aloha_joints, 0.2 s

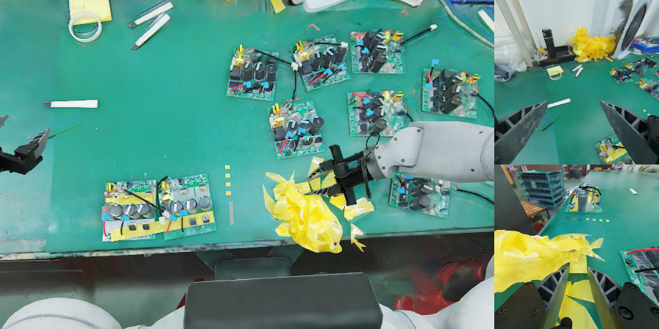R joints -21 -43 -49 -75 47 -38 29, 267 -141 27, -13 79 -60, 99 16 0, 26. L joints 138 -44 -135 -111 -40 28 -36, 359 411 254, 78 -28 -56, -34 -94 0, 83. Camera 95 19 898, 26 -1 -97, -5 -100 0
[2.409, -0.768, -2.349, -1.944, -0.702, 0.484, -0.632, 1.00, -0.367, -0.751, -0.848, -1.300, 0.817, -0.665, 0.514, 0.31]

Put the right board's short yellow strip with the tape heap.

[2.409, -0.768, -2.349, -1.944, -0.702, 0.484, -0.632, 1.00, -0.373, -0.755, -0.847, -1.293, 0.817, -0.668, 0.512, 0.24]
